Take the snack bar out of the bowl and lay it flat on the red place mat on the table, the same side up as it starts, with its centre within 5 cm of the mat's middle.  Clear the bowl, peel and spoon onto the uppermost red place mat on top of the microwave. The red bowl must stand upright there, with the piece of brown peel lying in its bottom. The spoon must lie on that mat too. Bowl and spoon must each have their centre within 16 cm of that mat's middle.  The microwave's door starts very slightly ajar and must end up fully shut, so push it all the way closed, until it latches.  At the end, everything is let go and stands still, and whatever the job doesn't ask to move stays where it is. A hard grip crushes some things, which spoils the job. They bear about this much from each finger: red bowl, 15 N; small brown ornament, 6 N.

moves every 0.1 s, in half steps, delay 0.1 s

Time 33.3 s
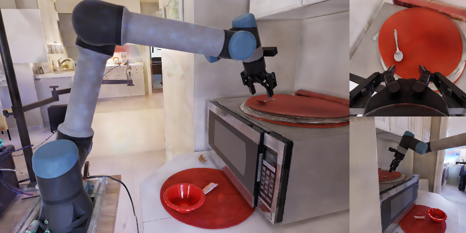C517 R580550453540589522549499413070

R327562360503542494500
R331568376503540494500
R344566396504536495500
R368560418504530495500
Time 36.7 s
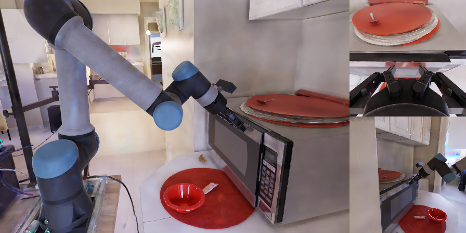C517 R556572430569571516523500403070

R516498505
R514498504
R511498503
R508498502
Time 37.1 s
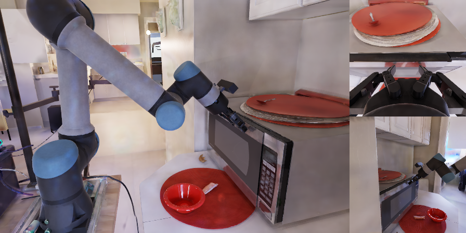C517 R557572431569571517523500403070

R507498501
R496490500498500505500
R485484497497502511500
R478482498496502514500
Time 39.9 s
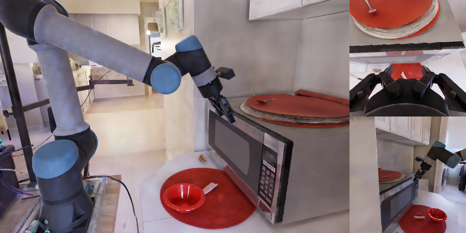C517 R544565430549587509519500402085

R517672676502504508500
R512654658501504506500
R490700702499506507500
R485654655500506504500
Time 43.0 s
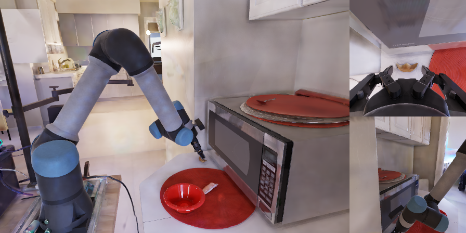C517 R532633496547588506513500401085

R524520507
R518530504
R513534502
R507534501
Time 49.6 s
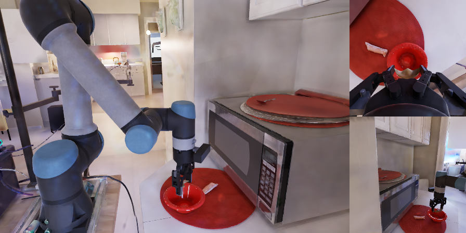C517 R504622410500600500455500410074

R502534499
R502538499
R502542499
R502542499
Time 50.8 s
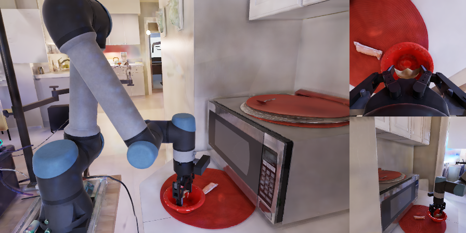C517 R504632410500600500455500411074

R502502499500500500505
R502502499500500500505
hold
hold
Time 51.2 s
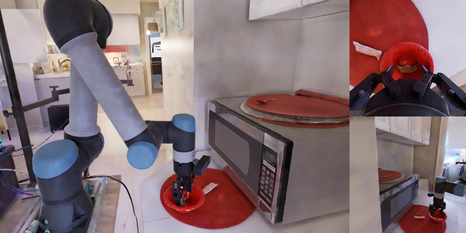C517 R504632410500600500455500411079

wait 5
R501486502
R501474502
R500464500
R500462500
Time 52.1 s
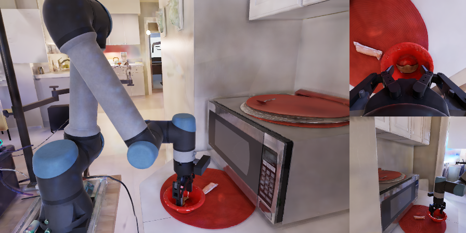C517 R504631410500600500455500411079

R500458500500500500460
R500456500500500500460
R500452500500500500460
R500456500
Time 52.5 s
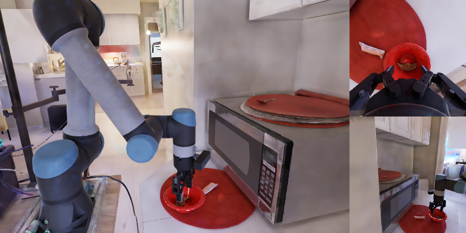C517 R504626410500600500455500411065

R500456500500500500463
R500454500500500500476
R500452500500500500488
R500456500500500500488
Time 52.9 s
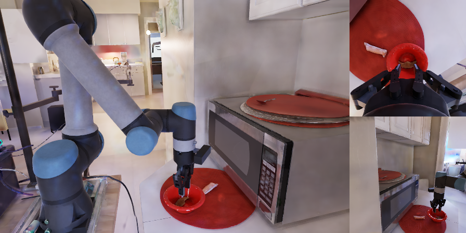C517 R504621410500600500455500411028

R500468500
R500478500
R500488500
R500492500
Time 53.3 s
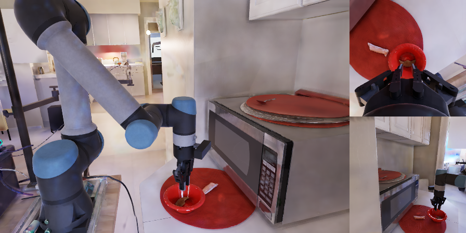C517 R504617410500600500455500411027

R500494500
R500496500
hold
hold
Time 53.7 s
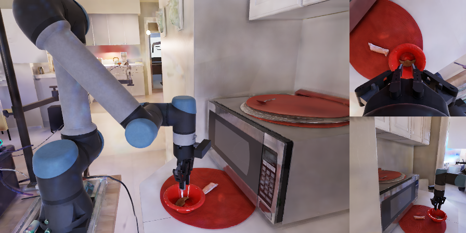C517 R504617410500600500455500411027

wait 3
R498502496503500501500
R491508489508498502500
R484514475516498505500
R472522461524496507500
R461528451535496506500
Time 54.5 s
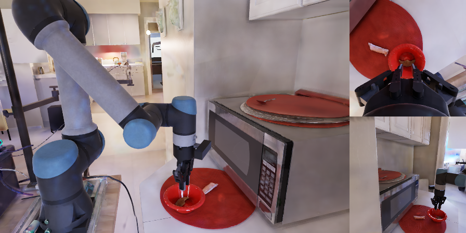C517 R504617408499600504456503410027

R455530443545496503500
R451530440551498497500
R452524442556500490500
R457518446557502480500
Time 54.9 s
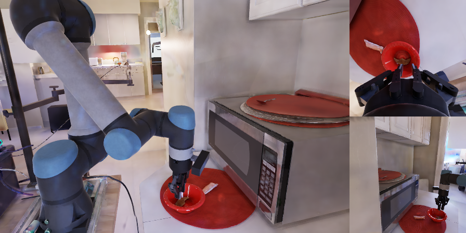C517 R498621401498597522457519412027

R466512450557504471500
R476504456553508464500
R485500460546510459500
R494494464537512459500
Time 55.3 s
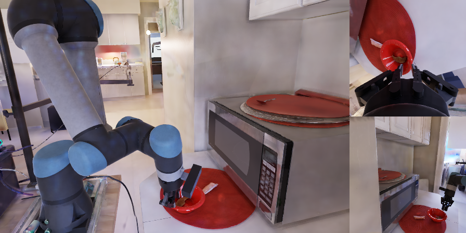C517 R495622395509589544459544420027

R499494469529512461500
R501494477520510471500
R499496487512506480500
R499498494508504489500
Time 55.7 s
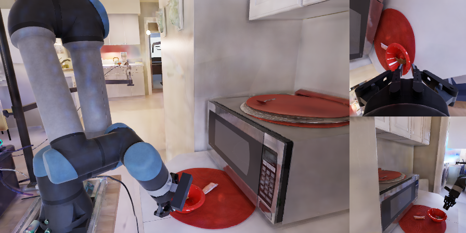C517 R495621391525581553464558427027

R497500499504502495500
hold
R497502504
R497502504
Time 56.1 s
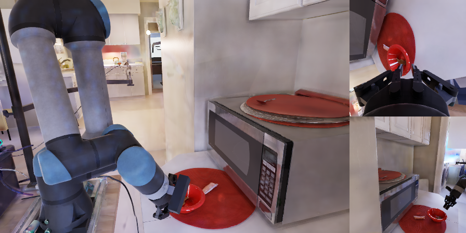C517 R495621390527580554464560428027

R497502504
hold
hold
hold
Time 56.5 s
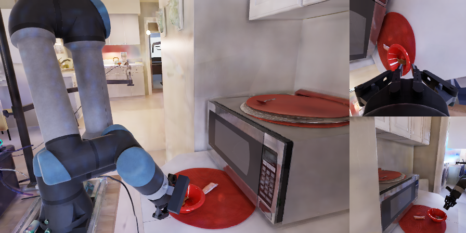C517 R495621391527580554464560429027

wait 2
R503510505
R507520512
R510528518
R512530521
R513534523
R514536525
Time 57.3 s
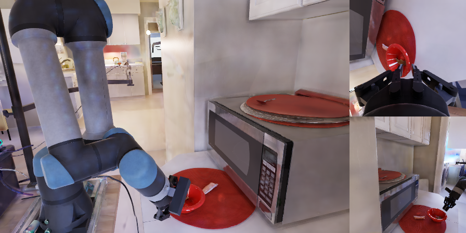C517 R496624393526580554464560429027

R514536525
R514534525
R514534525
R513534523
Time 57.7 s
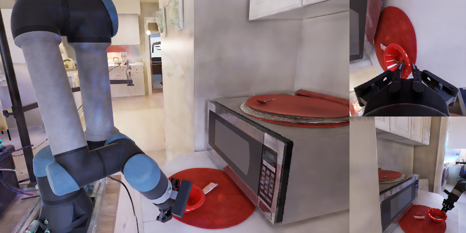C517 R497629396526580554464560429027

R512532521
R511526519
R509522516
R508520514
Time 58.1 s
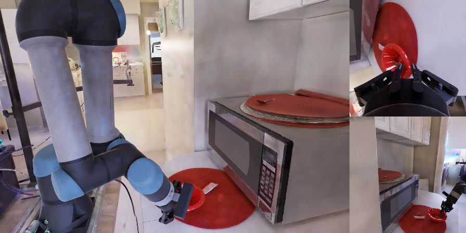C517 R498632398526580554464560429027

R508518514
R506514511
R504508507
R502504504499500498485
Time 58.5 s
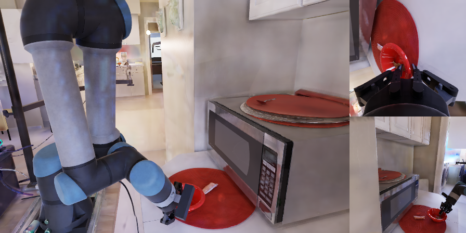C517 R499634400526580554464560429027

R501502502499500498485
R501500502499500498485
hold
hold
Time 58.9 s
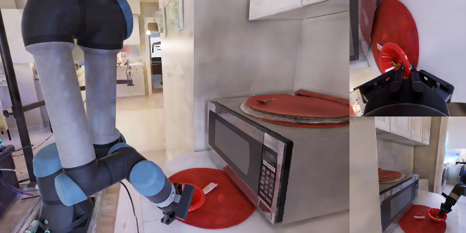C517 R499634400527580554464560428012

hold
hold
hold
hold
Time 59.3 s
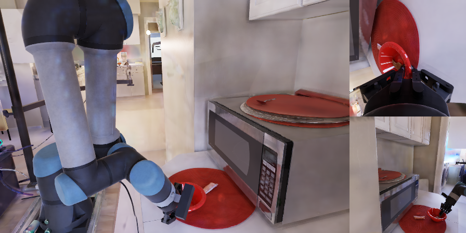C517 R499634400527580554465560428012

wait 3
R500488500
R500476500
R500472500
R501464497
R501458497
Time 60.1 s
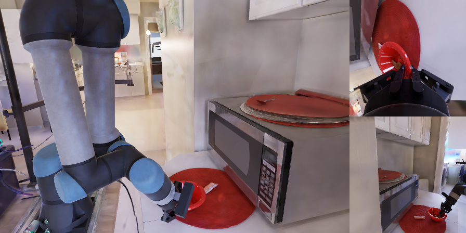C517 R499632400527580554464560429012

R503460496
R503468496
R503478496
R503488496
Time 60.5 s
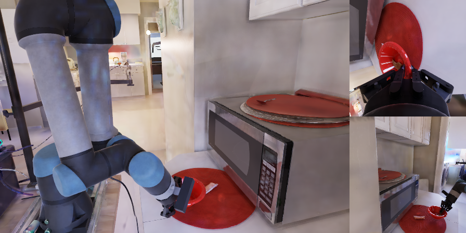C517 R499628400527580554464560429012

R503494496
R503496496
R503498496
R503498496
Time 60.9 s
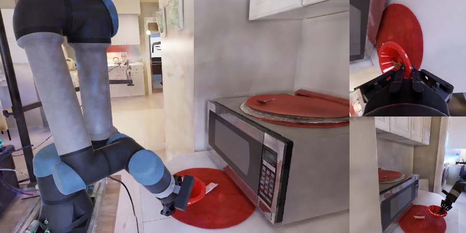C517 R499627400527580554464560429012

hold
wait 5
R510492497
R542460488499504503500
R587410479497508504500
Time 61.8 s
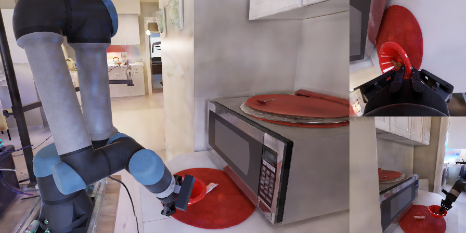C517 R500626399527580554464560428012

R632340482497512504500
R662264500496516502500
R633292509498514501500
R629238539500516500500
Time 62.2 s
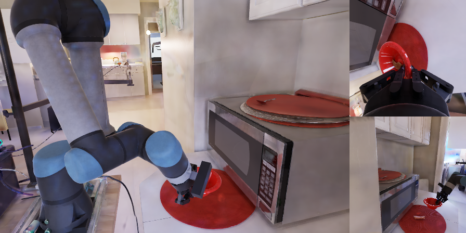C517 R516608397529581551460558429012

R587298541500512500500
R578250567502512499500
R551308559502510499500
R540270581504510498500
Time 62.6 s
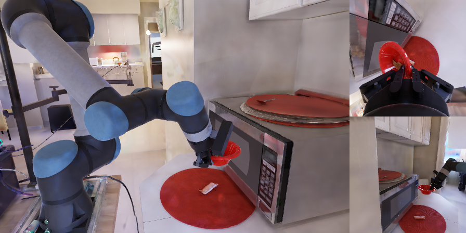C517 R527581402531581549456558432012

R523264590504510498500
R512312576504508498500
R500342566504506498500
R496398546
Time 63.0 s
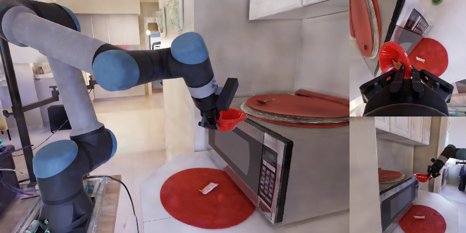C517 R530556410534581549454559434012

R496438530
R496466518
R497482511
R499490507
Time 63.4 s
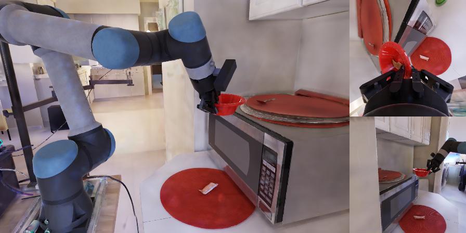C517 R530549413535580549454560435012

R498494505
R500496504
hold
hold
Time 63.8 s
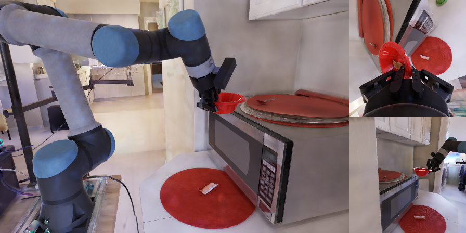C517 R530548414535580549454560435012

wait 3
R511498499
R540488498500502500500
R586476498498504501500
R639466503498506501500
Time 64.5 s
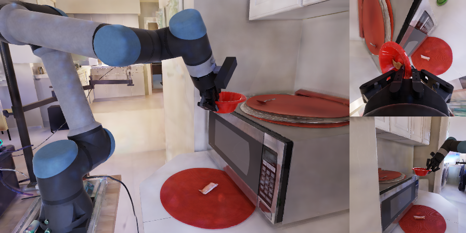C517 R532547414535580549453560435012

R692464513496508502500
R738470529498510501500
R769484548498512501500
R716494543498508501500
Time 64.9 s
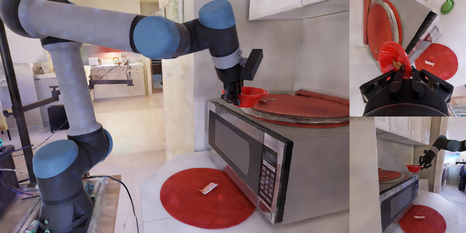C517 R555543416536581547451559436012

R720510559500510500500
R714526574500510500500
R712538586501510497500
R692544588501508497500
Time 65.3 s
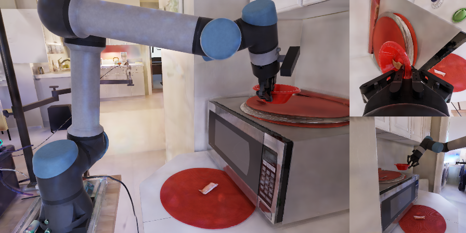C517 R582543423538581546448559438012

R649542575501506497500
R600532552
R559522532
R531514515
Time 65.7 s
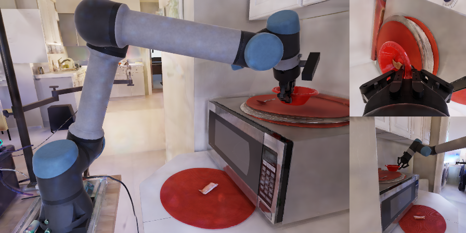C517 R599547432540580545448560440012

R516510507
R508506502
R504506500
hold
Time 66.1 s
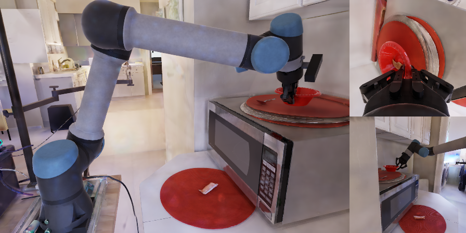C517 R601548433540580545447560440012

hold
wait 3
R497510499
R497522499
R497528499
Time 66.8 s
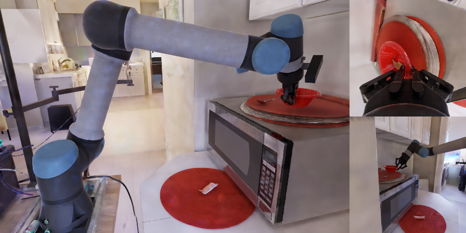C517 R601549433540580545447560440012

R499528498
R499528498
R499526498
R499524498
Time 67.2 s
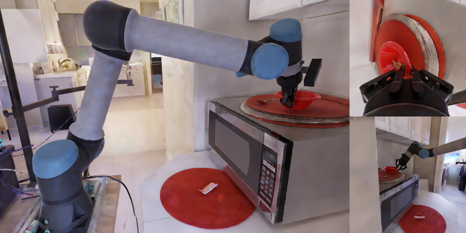C517 R601552433540580545448560440012

R499520498
R500514500
R500510500501500502515
R502508499501500502515
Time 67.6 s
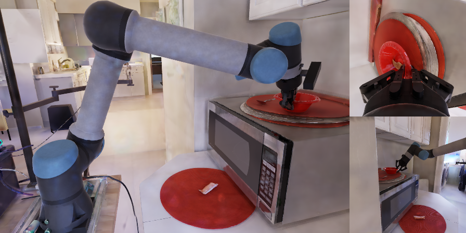C517 R601554433540580545448560440012

R500506500501500502515
R499504498501500502515
hold
hold
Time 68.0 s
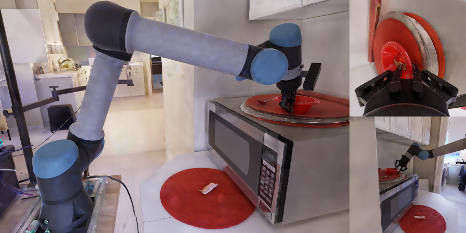C517 R601554433540580545447560440027

hold
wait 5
R497492495
R492484490
R487476484
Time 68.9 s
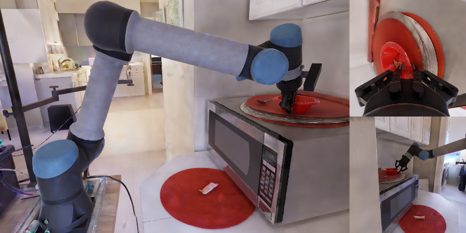C517 R601555432539580545447560440027

R482466480
R483468482
R480464481
R480464481
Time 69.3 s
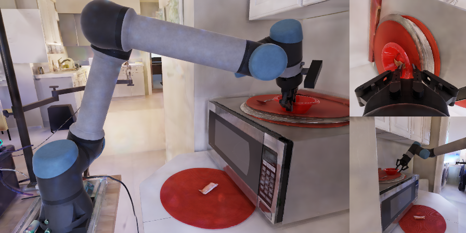C517 R599551430539580545447560440027

R479460479
R481464483
R480462481499500498540
R480460481499500498540
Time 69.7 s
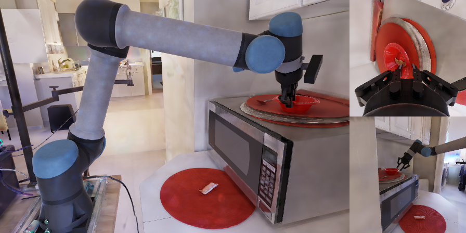C517 R597548428539580545447560440027

R479458479499500498540
R480462481500500500540
R480462481500500500540
R480460481500500500530
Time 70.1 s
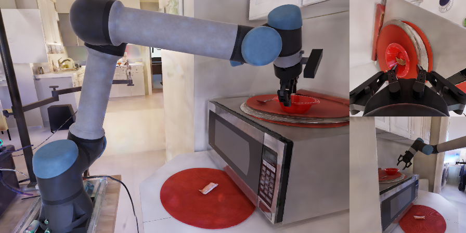C517 R595544426539580545447560440067

R479456479501500497518
R481458483501500497517
R483456482501500497505
R480456481
